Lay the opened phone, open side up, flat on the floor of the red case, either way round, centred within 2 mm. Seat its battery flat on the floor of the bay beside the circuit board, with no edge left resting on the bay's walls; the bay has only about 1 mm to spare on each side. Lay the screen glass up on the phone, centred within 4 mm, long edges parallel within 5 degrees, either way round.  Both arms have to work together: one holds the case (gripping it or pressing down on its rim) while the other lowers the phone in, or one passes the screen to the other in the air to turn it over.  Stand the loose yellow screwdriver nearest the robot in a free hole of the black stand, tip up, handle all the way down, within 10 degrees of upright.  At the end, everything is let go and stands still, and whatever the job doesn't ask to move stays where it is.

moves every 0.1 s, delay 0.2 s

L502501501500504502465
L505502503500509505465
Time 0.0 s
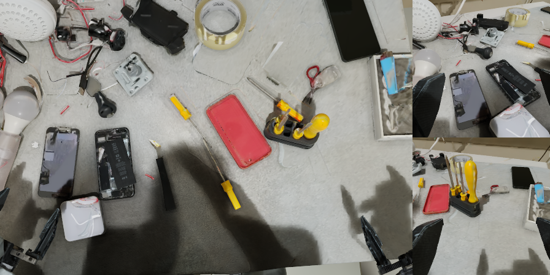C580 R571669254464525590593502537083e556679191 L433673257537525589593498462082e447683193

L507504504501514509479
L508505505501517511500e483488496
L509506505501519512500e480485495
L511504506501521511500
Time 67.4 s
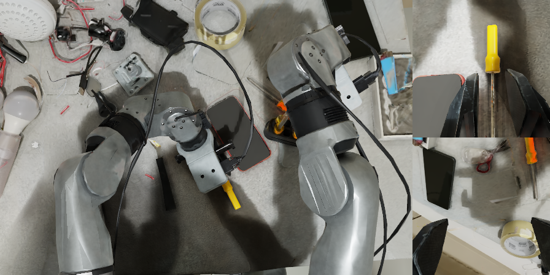C580 R544668311519594528417530453074e537620259 L509700268542576451412520456021e463643264

R501499501
hold
hold
hold
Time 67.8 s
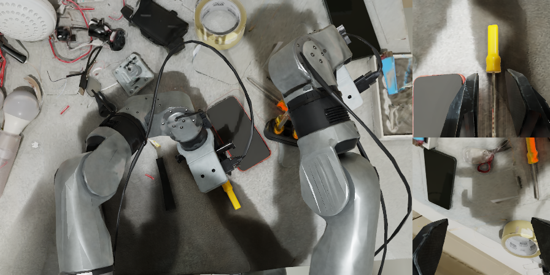C580 R545667312519594528417531454074e537620259 L509700268542576451412521457021e463643264

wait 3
L500504501
L499507501
L499508501500500501500
L499506500
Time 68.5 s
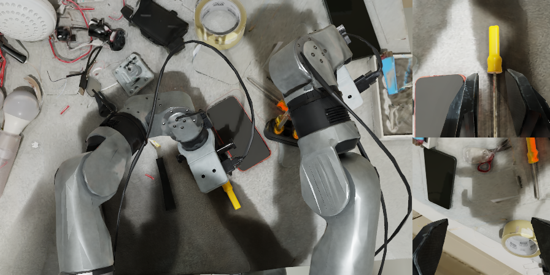C580 R545668312519594528417531454074e537619259 L509700268542576451412521457021e463643264

L500506500
L499507500
L499507500
L499507500
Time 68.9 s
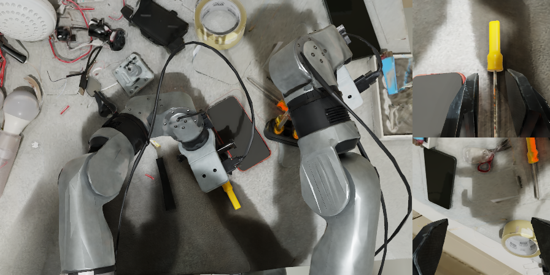C580 R545668312519594528417531454074e537619259 L509702268542577451412520457021e464645264

L499507500
L499507500
L499506500
L499507499
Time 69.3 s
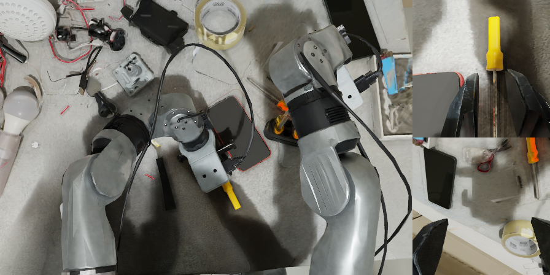C580 R545668312519594528417531454074e537619259 L509704268542577451412521457021e465647263

L499507499
L499506499
L499505500
L499505500
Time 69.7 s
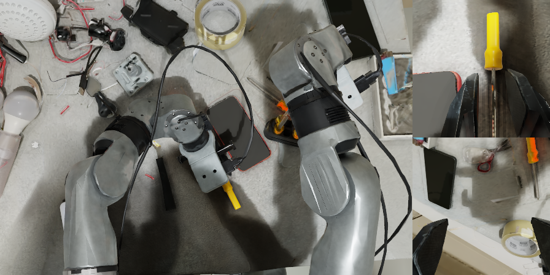C580 R545668312519594528417531454074e537619259 L509706268542577451412520457021e465648263

L499504499
L499503499
L499502499
L499502499
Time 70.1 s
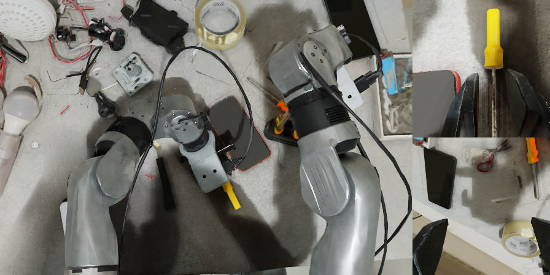C580 R545668312519594528417531454074e537619259 L509707268542577451412521457021e465649263

L499502499
L499502499
hold
hold
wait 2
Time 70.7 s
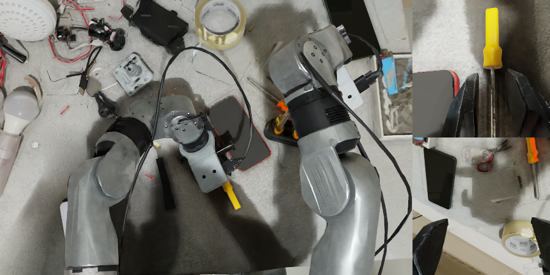C580 R545668312519594528417531454074e537619259 L509707268542577451412521457021e466650263

L500500499500500501479
L500500500500500501479
L500500499500500501491
hold
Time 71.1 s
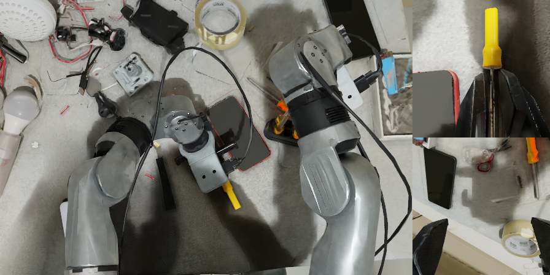C580 R545668312519594528417531454074e537619259 L509707268541577451412520457002e466650263

hold
hold
L500494503502500500498
L501489505503501500498
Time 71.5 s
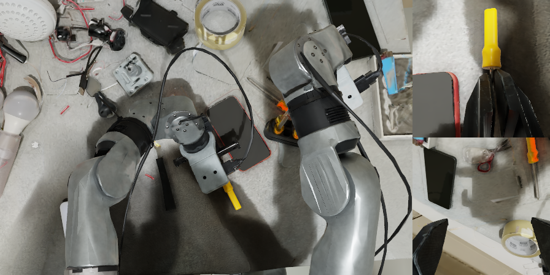C580 R545668312519594528417531454074e537619259 L509707268541577451412520457002e466649263

L502485505504501500498
L502485504504501500498
L502485505505501500498
L503487506507501500498
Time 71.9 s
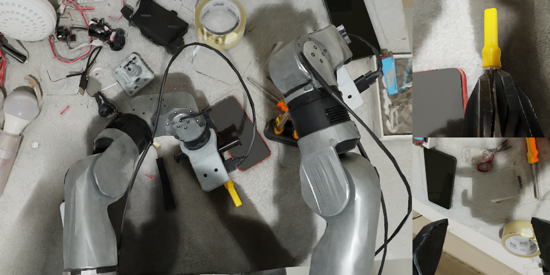C580 R545668312519594528417531454074e537619259 L509703270540579454411522459002e465645264

L504487507508501500498
L504487507508501500498
L504487506509501500498
L505487507510502500498
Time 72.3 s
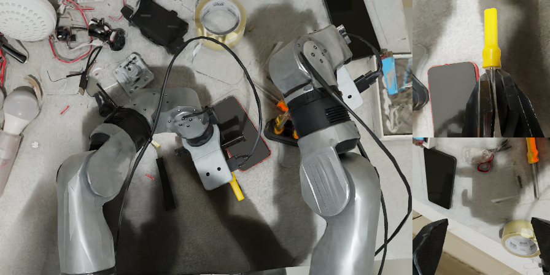C580 R545668312519594528417531454074e537619259 L511698273539583461411525463002e465638264

L505488507511502500498
L505488508511502500498
L505488507511502500498
L505488508512502500498e496486496
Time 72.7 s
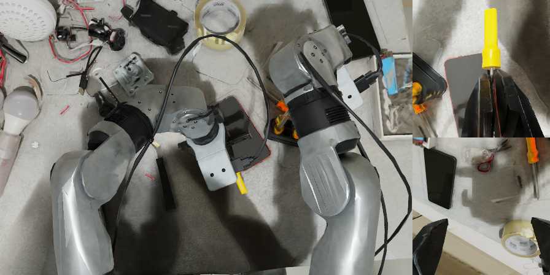C580 R545668312519594528417531454074e537619259 L512693276538588472410529468002e465631263

L506488508513502499498e495486496
L508486509515502499498
L509486508516503499498
L508487508516503499498
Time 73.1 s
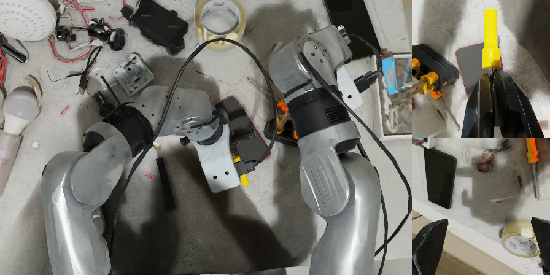C580 R545668312519594528417531454074e537619259 L514689279537592485409533475002e465625261

L508488508517503499498
L509487508519503500498
L510487508521503500498
L510489508522503500498
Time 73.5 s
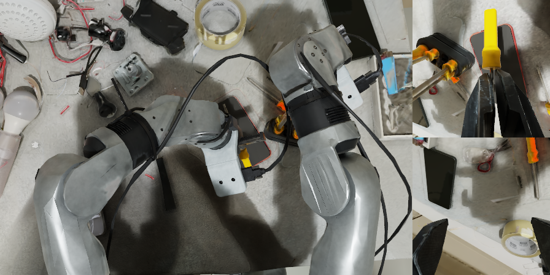C580 R545668312519594528417531454074e537619259 L516684281537593503408537487002e466618259

L510491507522503500498e502489493
L510491506523504500498e503491494
L512490505524504499498
L513489505525504499498
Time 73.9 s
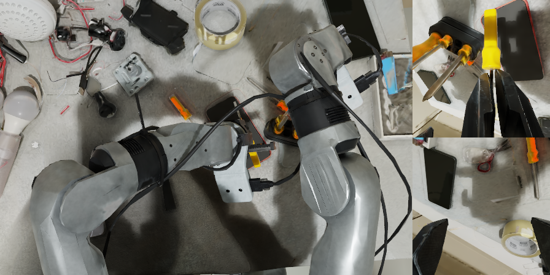C580 R545668312519594528417531454074e537619259 L519680283536590525407537500002e468613255

L512493503524504499498
L511493503524504499498
L511494502524504499498
L511495502525504499498
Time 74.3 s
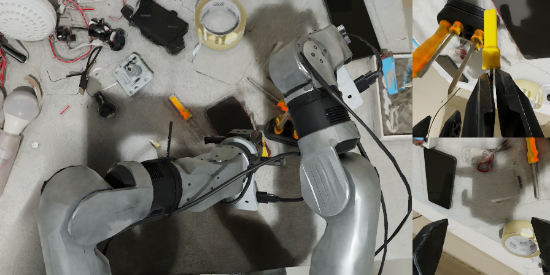C580 R545668312519594528417531454074e537619259 L524678284537580547407534515002e473610253

L511497501525504499498e527512501
L510496501524503499498e528516501
L508495502517502498498
L507497501514502498498
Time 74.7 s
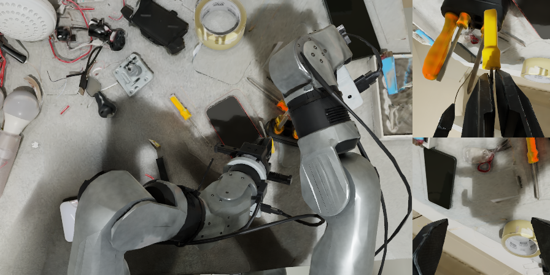C580 R545668312519594528417531454074e537619259 L527678283539565565408526529002e482612252

L505499502513501498498
L506502499514502499498
L504500501511501499498
L503501501509501499498
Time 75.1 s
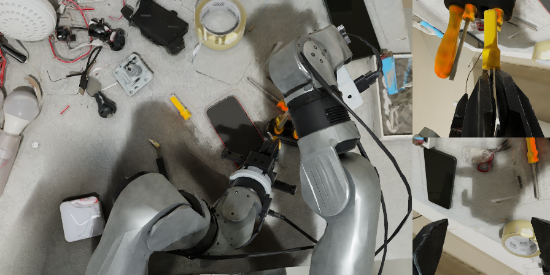C580 R545668312519594528417531454074e537619259 L530677282542553574409521536002e490616251

L503501502508500499498
L504503501508501499498
L504502503508501498498
L503502503508501499498
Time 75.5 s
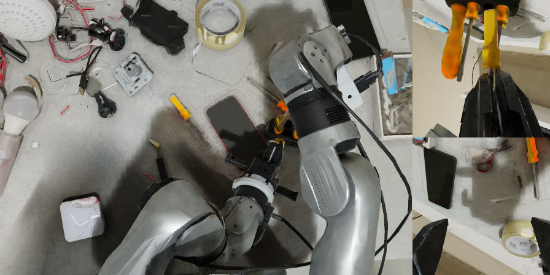C580 R545668312519594528417531454074e537619259 L532678282543546578410517539002e496621250

L503501502507500499498
L502501503506500499498
L501503505504500499498
L501504506504500499498
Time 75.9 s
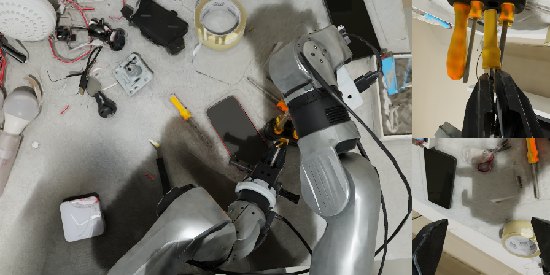C580 R545668312519594528417531454074e537619259 L533679281544539581410515542002e500625248

L503504505504500499498
L503504505504501500498
L502503505503500500498
L501502504
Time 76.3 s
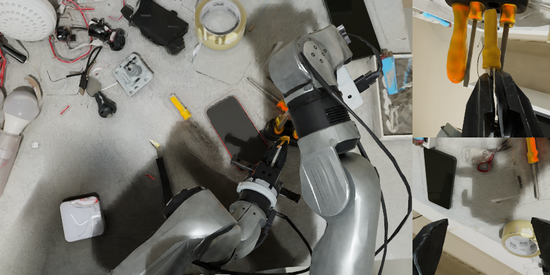C580 R545668312519594528417531454074e537619259 L534680282544536582411513543002e501627248

L500502502
L499502502
L498502502
L498502502
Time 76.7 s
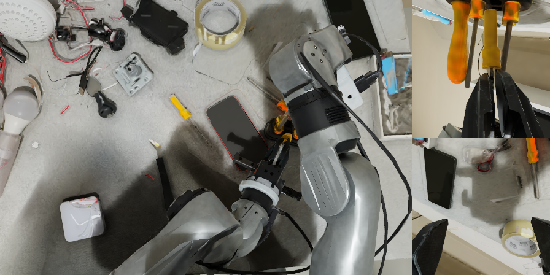C580 R545668312519594528417531454074e537619259 L535680283545534583411513543002e502628247

hold
hold
hold
hold
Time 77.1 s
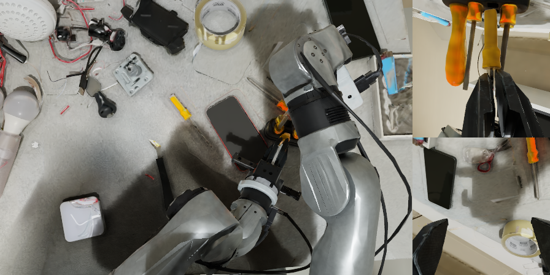C580 R545668312519594528417531454074e537619259 L534681283544535583410512543002e502629248

L502501503
L504502506500501499498
L505504507
L504503506
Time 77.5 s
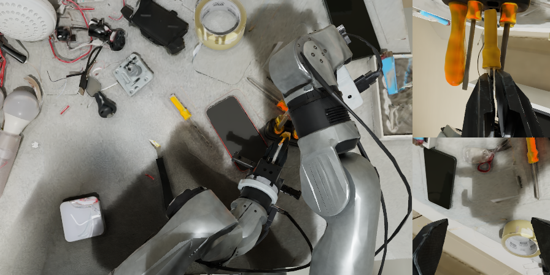C580 R545668312519594528417531454074e537619259 L535681284544534583410513543002e501629248

L503503503
L503504502
L502505501
L502506500
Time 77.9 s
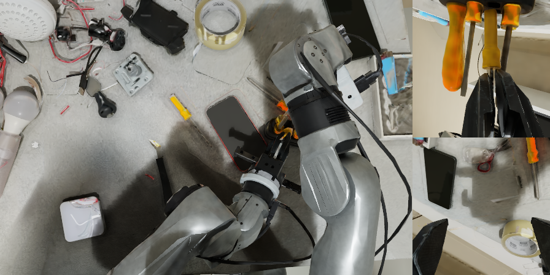C580 R545668312519594528417531454074e537619259 L535682286545534583411513543002e501630249

L500505498
L498503497
L497503495
L496503494
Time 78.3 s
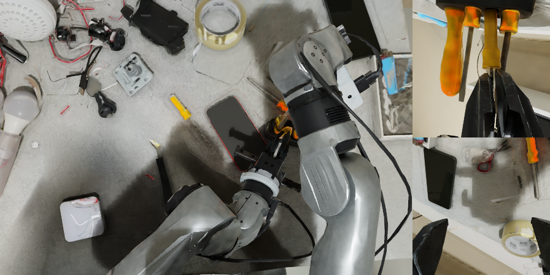C580 R545668312519594528417531454074e537619259 L535683287545534583411513543002e501631249

L498503495
L498503496500501502498
L498503496
L499503496499501506498
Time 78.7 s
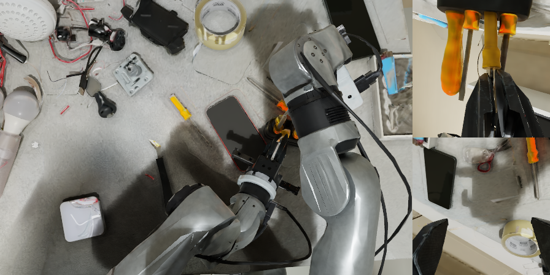C580 R545668312519594528417531454074e537619259 L534684286545534583411513543002e501632249

L501503496497501509498
L502504497496501511498
L503506498494501511498e503484490
L503506499494500510498e503485491
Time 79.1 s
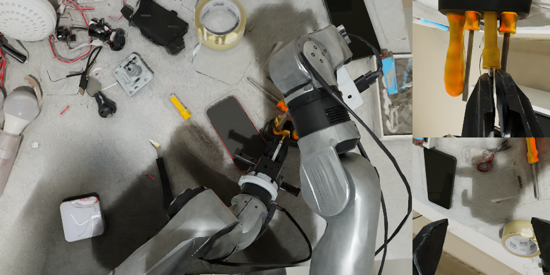C580 R545668312519594528417531454074e537619259 L535683285544537581411507545002e502629247

L501506499495499507498
L500506498497499504498
L499505498
L498504499
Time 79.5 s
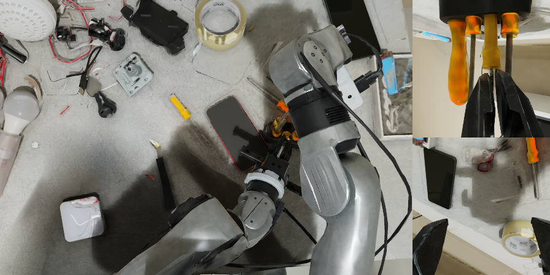C580 R545668312519594528417531454074e537619259 L536684285541544580411502545002e502625245

L498504498
L498504498
L498504499
L499503499
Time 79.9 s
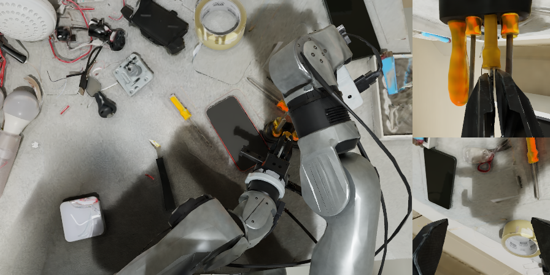C580 R545668312519594528417531454074e537619259 L536684285541544580411502545002e502625245

L499503499
L499503499
L499503499
L499502499
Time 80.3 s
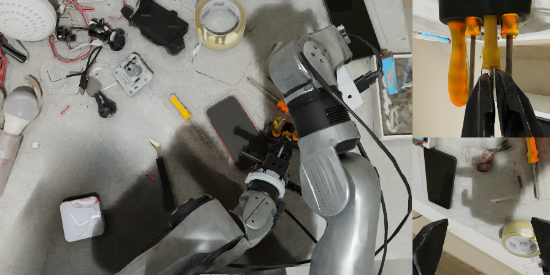C580 R545668312519594528417531454074e537619259 L536684285541544580411502545002e502624245

L499502499
L499502499
hold
L501502501496501502498
L503502504492501504498
L505503505490501506498
L506504505490501507498
L506504505490501507498
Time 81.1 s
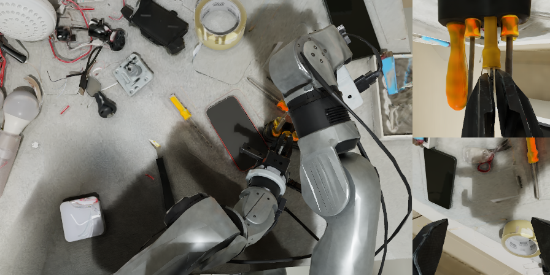C580 R545668312519594528417531454074e537619259 L537684286539551576411502545002e501622246

L507502505491501506498
L506501504494501503498
L507495507498500500498
L507494508499500500498
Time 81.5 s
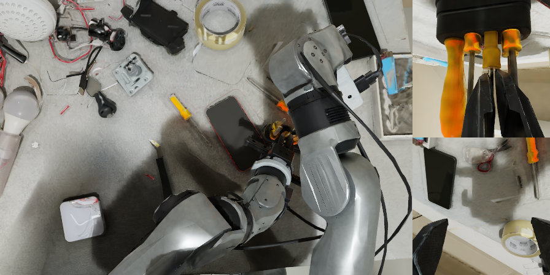C580 R545668312519594528417531454074e537619259 L537689286534565568411499545002e499620247

L507494508499500500498
L506494508e494502507
L506495508502500497498e495504507
L506495508503500497498
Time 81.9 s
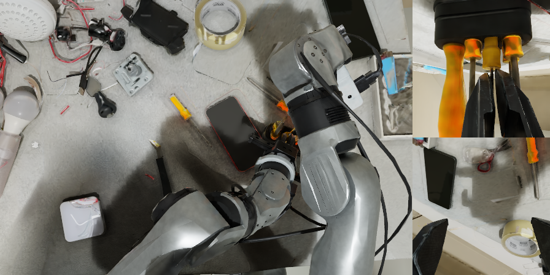C580 R545668312519594528417531454074e537619259 L538690287532569565411499545002e498620247

L506493507504500497498
L506493507504500497498
L506494507504500497498
L506495508504500497498
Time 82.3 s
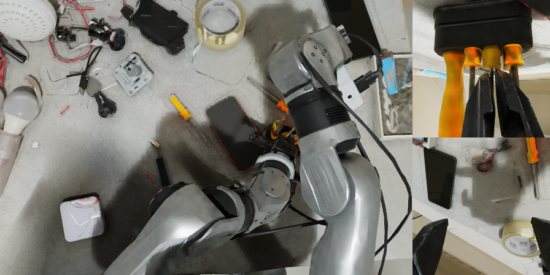C580 R545668312519594528417531454074e537619259 L538692287532570564411499545002e497622249

L506494508504500497498
L505496506503500497498e496505506
L504498505503500497498e496505506
L504498504502501497498
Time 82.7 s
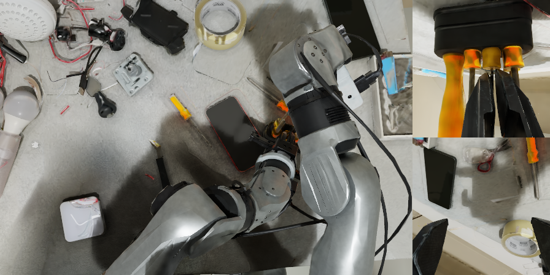C580 R545668312519594528417531454074e537619259 L538692288532568566411499545002e497623250

L504498502
L503498501
L503497502
L503498502
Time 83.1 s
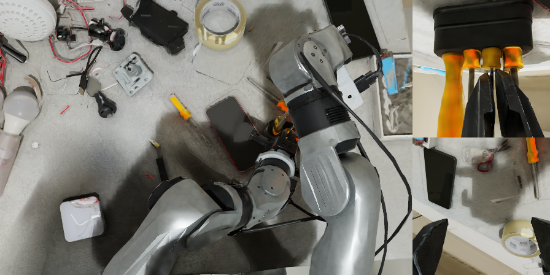C580 R545668312519594528417531454074e537619259 L539692289533567567411499545002e497624251

L503498502
L502498502
L502498501
L502498501
L502498501
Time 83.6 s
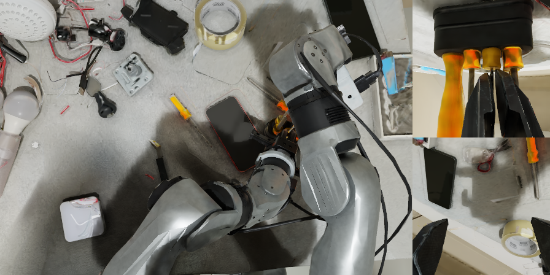C580 R545668312519594528417531454074e537619259 L539692289533567567411500545002e497625251

L502498501
L502498501
L502498501
L502498501
L502498501501500499514
L502498500501500499509
L502497501501500499505
L502496502
L502496502
L501496502
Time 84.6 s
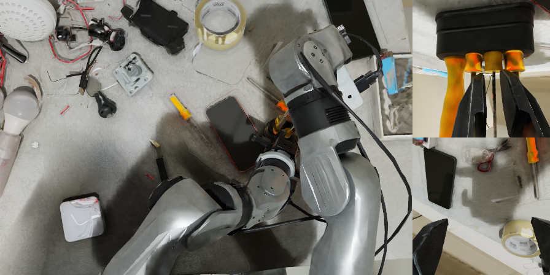C580 R545668312519594528417531454074e537619259 L539693289534567566411500546011e497624251

L500493499
L498490495
L496488492
L494487490
L493487490
L495489492
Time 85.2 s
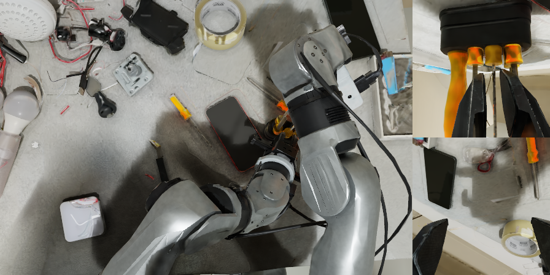C580 R545668312519594528417531454074e537619259 L538690286534567566411499546011e496622250

L493492491500497499500
L492494490500495499500
L491494490500494499500
L491493491500494499500
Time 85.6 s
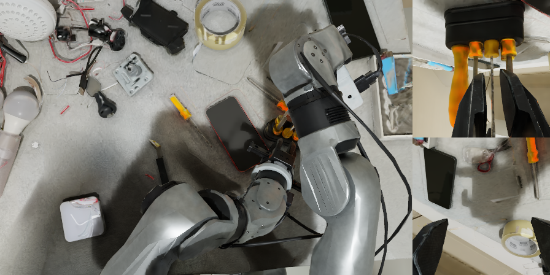C580 R545668312519594528417531454074e537619259 L536687282533567567411499545011e495618249

L491494492500495499500
L492494493501496499500
L493495493501496500500
L494495495501496500500
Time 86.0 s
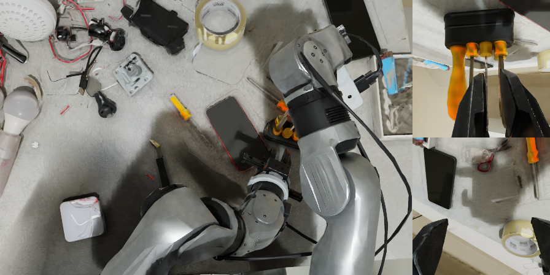C580 R545668312519594528417531454074e537619259 L533686279529567568408499540011e495617248

L495497495500496500500e498499502
L495498495500497499500e498500502
L496498494
L497497495500498499500
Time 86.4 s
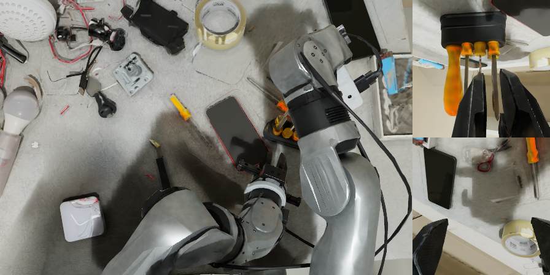C580 R545668312519594528417531454074e537619259 L531685277526567570407499536011e495616247

L497497495
L496498496500497500500
L495498496
L496498496501497499500
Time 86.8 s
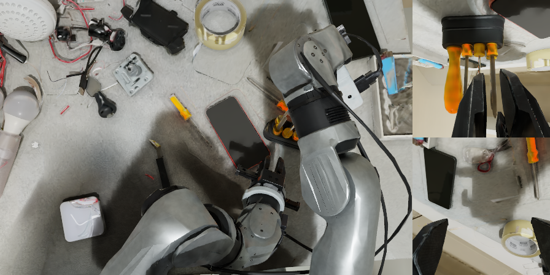C580 R545668312519594528417531454074e537619259 L530684276525567570406499534011e495616247

L496498495
L496498495500498499500
L495499495500498500500
L495499496500497500500
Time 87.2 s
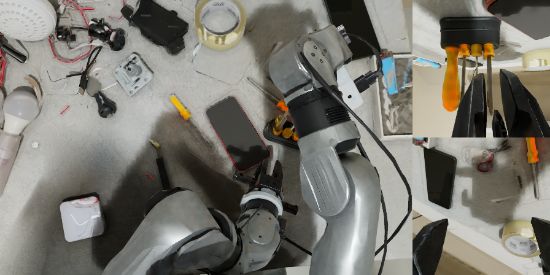C580 R545668312519594528417531454074e537619259 L529684274524566571405499532011e496616247

L496498497
L497498497
L498499498
hold
